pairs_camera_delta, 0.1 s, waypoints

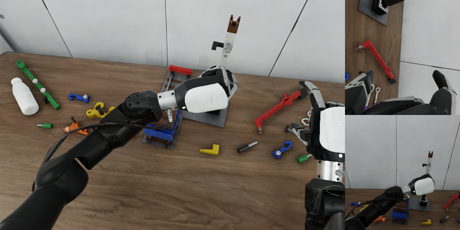R 301 -22 654, -17 -41 90, 1 -91 -41, 94, tips -15 93 180, -13 214 171, -12 129 110, -34 125 105, -51 127 109. L 125 -113 685, 34 -69 64, 94 30 -18, 19, tips 51 136 169, 47 177 162, 41 132 105, 62 128 97, 78 128 96. Camera 759, -1 -47 -88

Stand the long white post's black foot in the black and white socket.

R: position x=+0 y=+0 z=+0 rotation rx=-0.3 ry=+0.6 rz=-0.5 grip=+3 thumb thumb_x=+0 thumb_y=+1 thumb_z=+0 index index_x=+0 index_y=-1 index_z=+0 | L: position x=+0 y=+2 z=+2 rotation rx=+0.4 ry=+0.0 rz=+0.4 grip=-19 thumb thumb_x=+0 thumb_y=-1 thumb_z=+0
